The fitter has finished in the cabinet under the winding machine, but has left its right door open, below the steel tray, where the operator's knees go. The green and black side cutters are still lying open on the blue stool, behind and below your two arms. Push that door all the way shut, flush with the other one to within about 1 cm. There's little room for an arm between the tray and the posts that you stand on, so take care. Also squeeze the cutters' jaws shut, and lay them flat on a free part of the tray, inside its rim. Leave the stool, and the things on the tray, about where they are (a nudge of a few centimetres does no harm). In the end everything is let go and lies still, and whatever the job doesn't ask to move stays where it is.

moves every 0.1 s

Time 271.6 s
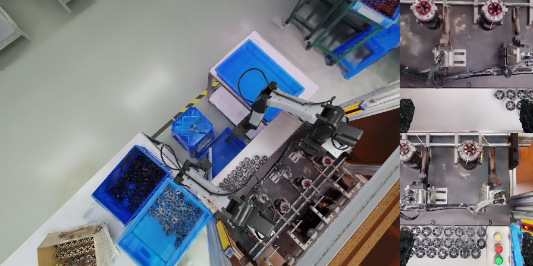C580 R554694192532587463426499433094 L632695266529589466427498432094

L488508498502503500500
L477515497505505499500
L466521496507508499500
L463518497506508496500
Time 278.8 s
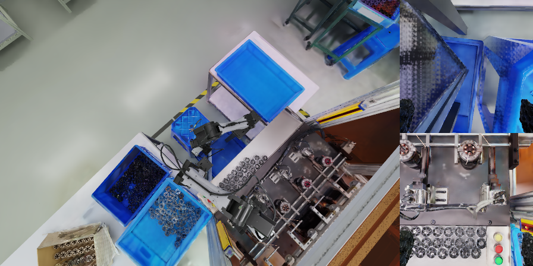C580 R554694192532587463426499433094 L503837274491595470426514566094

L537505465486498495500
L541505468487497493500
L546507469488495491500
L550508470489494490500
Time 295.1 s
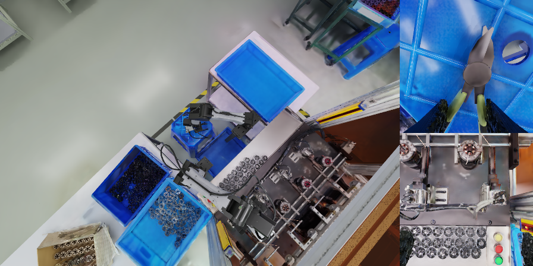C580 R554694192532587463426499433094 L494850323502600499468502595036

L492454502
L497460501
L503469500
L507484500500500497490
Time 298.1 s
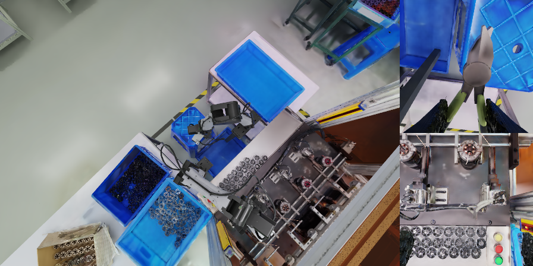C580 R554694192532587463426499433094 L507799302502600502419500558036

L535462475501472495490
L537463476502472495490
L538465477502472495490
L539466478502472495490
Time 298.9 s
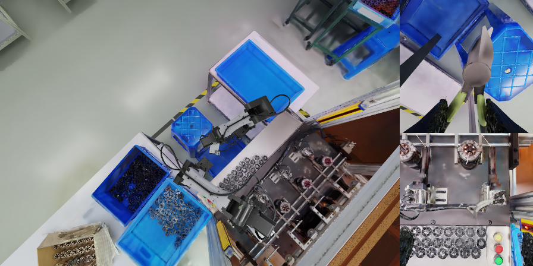C580 R554694192532587463426499433094 L525773286499600503400499505036

L543471487504473495490
L543473489504473495490
L543474491504474495490
L542475491504474495490
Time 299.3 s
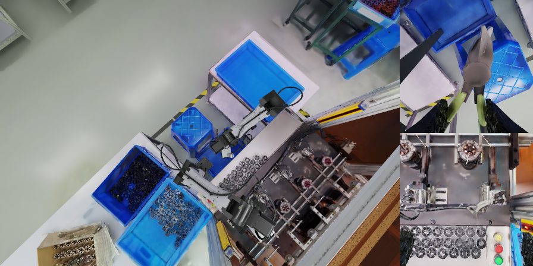C580 R554694192532587463426499433094 L537763281498600503403499477036

L541475492504474496490
L540475492504474497490
L538474492503474498490
L536473491503474498490
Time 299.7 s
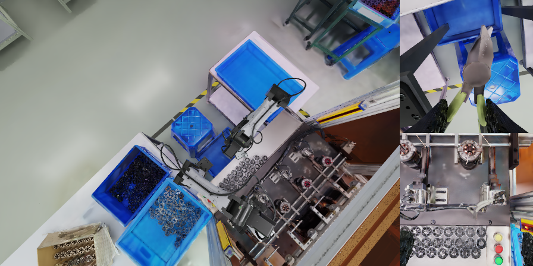C580 R554694192532587463426499433094 L550756278498600504413500451036

L535475492502475499490
L535476493502475499490
L535479496502475499490
L535480496503476499490
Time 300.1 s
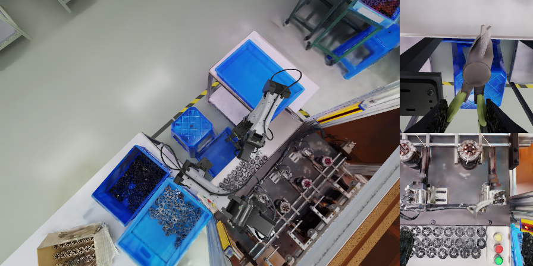C580 R554694192532587463426499433094 L562750276497600503430501428036

L535481497502476499490
L535482497502476499490
L535484499501477499490
L535485500501477499490
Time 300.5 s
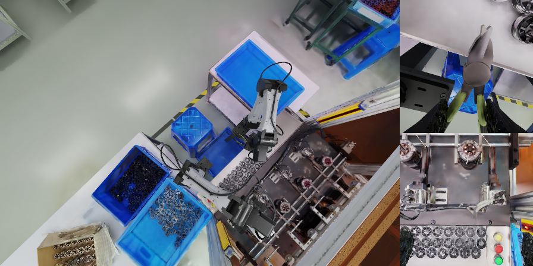C580 R554694192532587463426499433094 L572746276497600503452501412036

L535488501501478499490
L536489501501479499490
L536491502501480499490
L537492502501480498490
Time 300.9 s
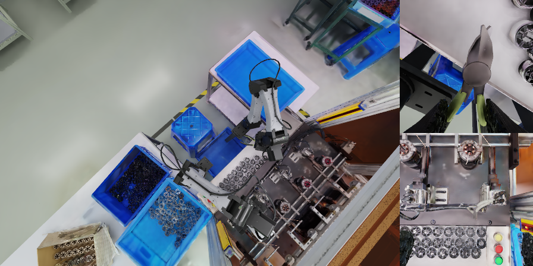C580 R554694192532587463426499433094 L584744278496600503483502402036

L537494504501480498490
L537496505501480498490
L538499507501480498490
L539501507502480498490
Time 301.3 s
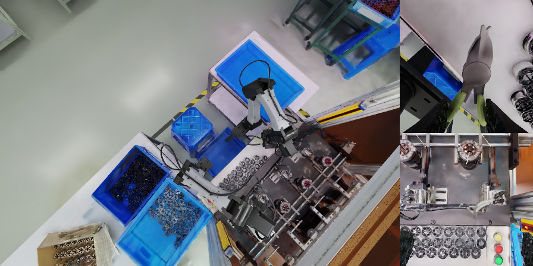C580 R554694192532587463426499433094 L594743282495600501510502401036

L540504508502480498490
L542507507501480497490
L545511508500480496490
L546514509500480495490
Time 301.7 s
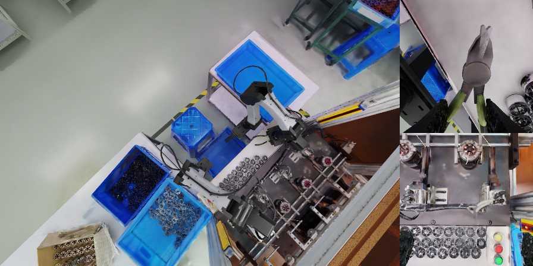C580 R554694192532587463426499433094 L604745286494600501537503407036

L545520512501479496490
L544525514502479496490
L542530516502479496490
L540530516502480496490
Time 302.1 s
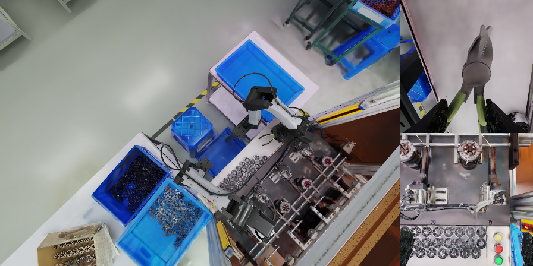C580 R554694192532587463426499433094 L613752291494600499558503418036

L534525512501484495490
L530522510502487495490
L526521509502488495490
L524520510502489497490
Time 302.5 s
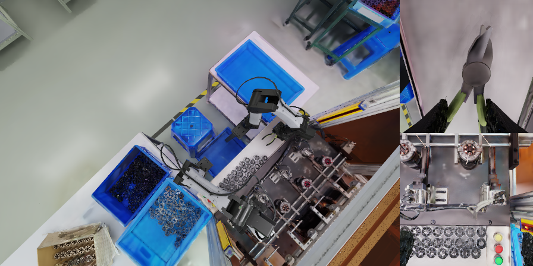C580 R554694192532587463426499433094 L618757294496600498568502427036

L522519510502489497490
L519515508502492497490
L516513507503494497490
L515513508503494498490
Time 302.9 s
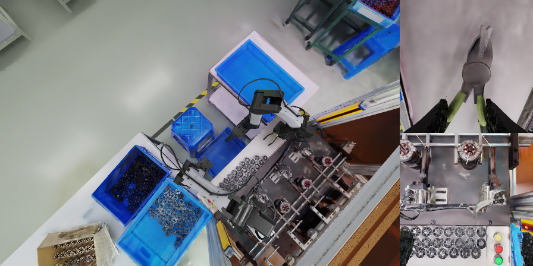C580 R554694192532587463426499433094 L621760295497600497573500432036

L515514509503493499490
L514515510503493499490
L514515509503493499490
L513513508503494498490
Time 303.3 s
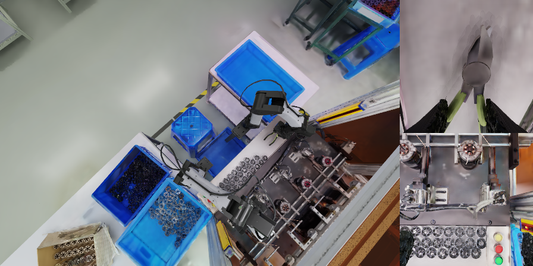C580 R554694192532587463426499433094 L622762296497600497576501436036

L512510507503496498490
L510508507503497498490
L510507507503498499490
L509507507503498499490
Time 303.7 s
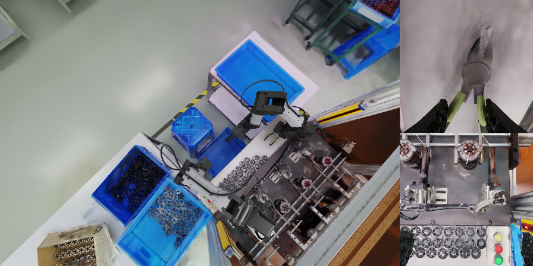C580 R554694192532587463426499433094 L623763296498600497577500437036

L509507506503498499490
L508506505503499499490
L506504503
L503501502
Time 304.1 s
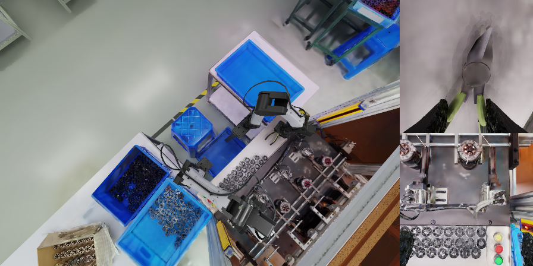C580 R554694192532587463426499433094 L625765298498600500578501438036

hold
hold
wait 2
L500503500
L500506500
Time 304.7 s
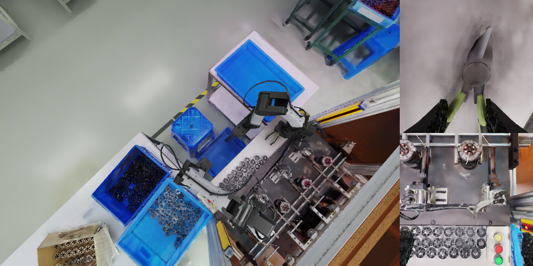C580 R554694192532587463426499433094 L625765298499600500578501438036

L500508500
L498510500
L498511500
L499511499
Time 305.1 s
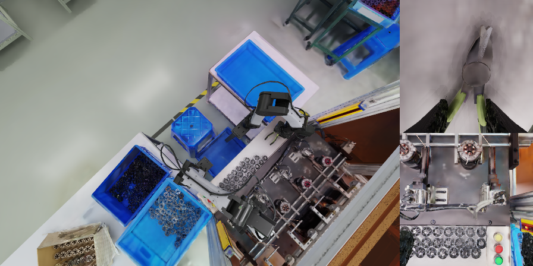C580 R554694192532587463426499433094 L625766298499600500578501438036

L500500500
L500500500
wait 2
L502500499500500499528
L502500499500500499528
L502500499500500499525
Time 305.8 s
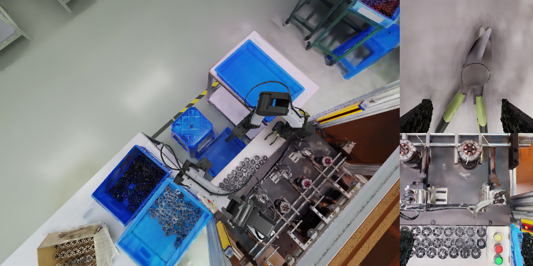C580 R554694192532587463426499433094 L625766298499600500578501438062

hold
hold
hold
L500493500500500500512
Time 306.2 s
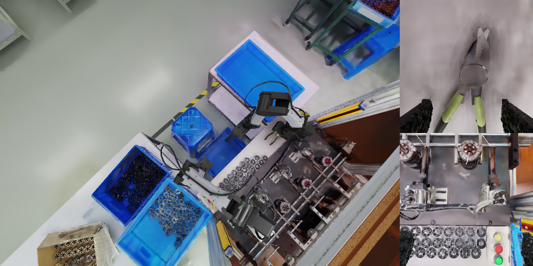C580 R554694192532587463426499433094 L626767298499600500578500438065

L500486500500500500512
L500470500500500500526
L498456501500500500520
L495445501500500501511
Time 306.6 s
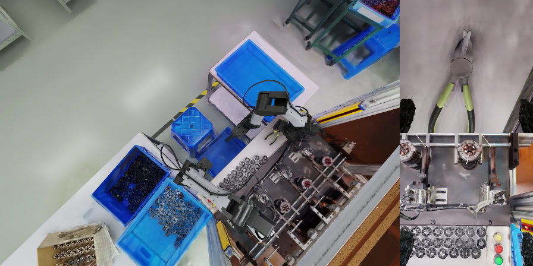C580 R554694192532587463426499433094 L629759297502600499578497438093

L490441503
L485450504501500505500
L482460504501500506500
L480476505501500506500
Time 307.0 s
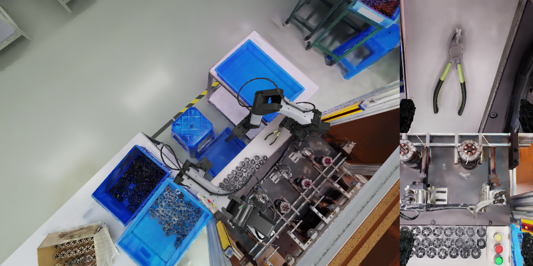C580 R554694192532587463426499433094 L630745297503600499578497438093

L482485504501500506500
L485491503501500504500
L489492502
L492492501
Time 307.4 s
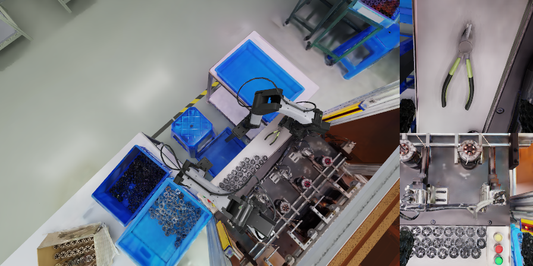C580 R554694192532587463426499433094 L628744298500600500579500438093

L493492501
L495493500
L496495500
L497498500
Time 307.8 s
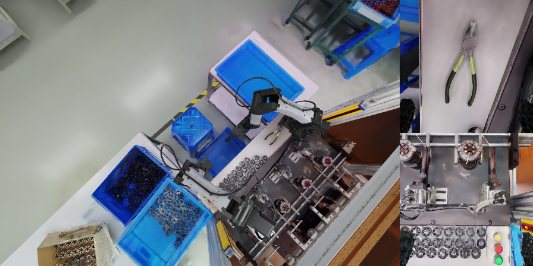C580 R554694192532587463426499433094 L626742298500600500579500439093

hold
hold
hold
hold
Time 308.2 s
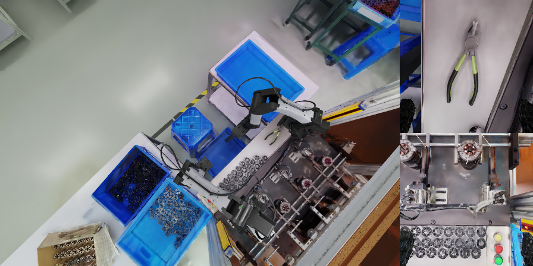C580 R554694192532587463426499433094 L626742298499600501579501439093

hold
hold
hold
hold
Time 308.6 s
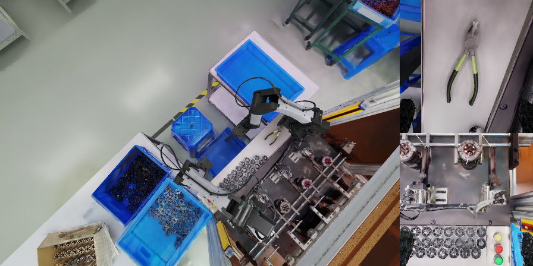C580 R554694192532587463426499433094 L626742298499600501579501439093

hold
hold
hold
hold
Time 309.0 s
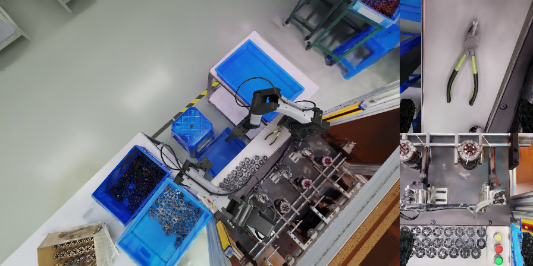C580 R554694192532587463426499433094 L626742298499600501579501439093

hold
hold
hold
hold
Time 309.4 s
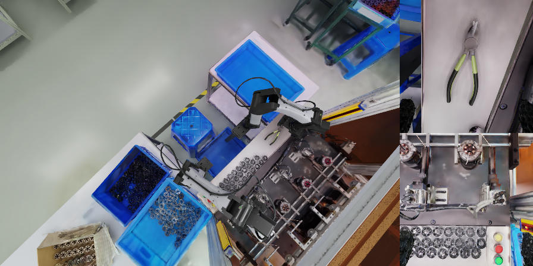C580 R554694192532587463426499433094 L626742298499600501579501439093

done
